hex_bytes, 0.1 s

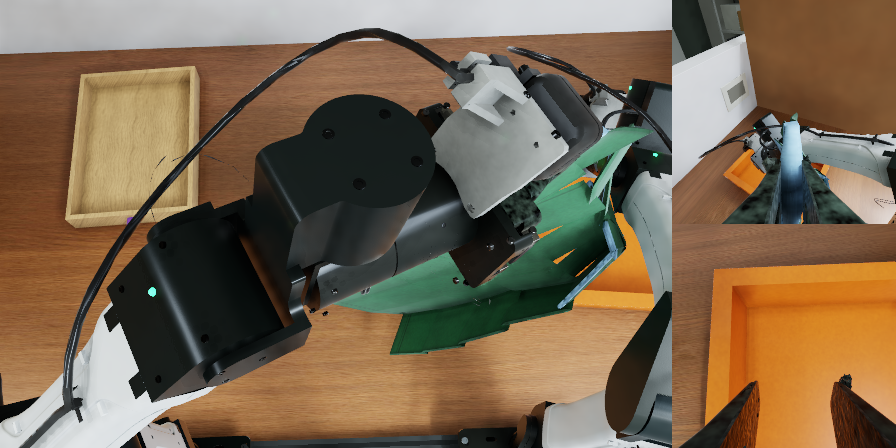R 350 738 417, 6 78 62, 99 1 -11, 34. L 139 336 180, 87 21 45, 46 0 -89, 12. Camera 903, -2 93 37, 100 2 0

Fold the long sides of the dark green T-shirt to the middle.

800800800800800800A748157FE7F9800800800FFF
